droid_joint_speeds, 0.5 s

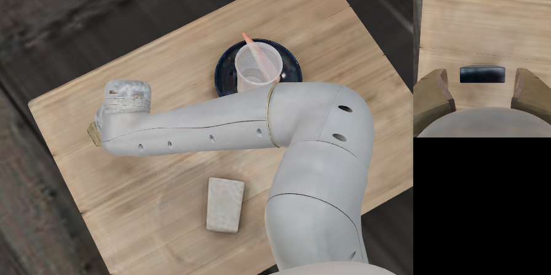R joints 6 32 38 95 -41 45 54, 626 2 105, 34 5 -94, 15 -99 0, 84. Camera 178 14 1238, 28 -14 -95, -45 -89 0

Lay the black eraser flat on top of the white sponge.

[0.00, 0.00, 0.00, 0.00, 0.00, 0.00, 0.00, 0.61]
